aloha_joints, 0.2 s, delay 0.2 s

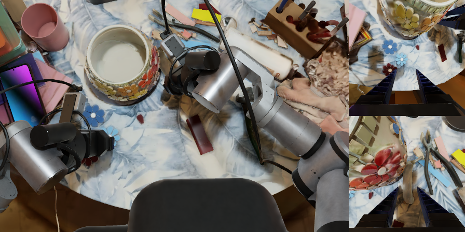R joints -44 -25 42 -90 -39 70 -74, 424 -7 41, 32 36 -88, 61 -79 -11, 53. L joints -5 49 -17 -138 48 87 44, 256 172 97, 24 -28 -93, -7 -96 27, 56. Camera 145 3 1107, 16 0 -99, -2 -100 0
[-0.082, 0.859, -0.304, -2.416, 0.832, 1.511, 0.765, 0.55, -0.769, -0.428, 0.735, -1.563, -0.682, 1.226, -1.291, 0.51]

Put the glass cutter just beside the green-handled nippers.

[-0.082, 0.859, -0.304, -2.415, 0.832, 1.511, 0.765, 0.54, -0.755, -0.403, 0.752, -1.493, -0.667, 1.169, -1.317, 0.50]
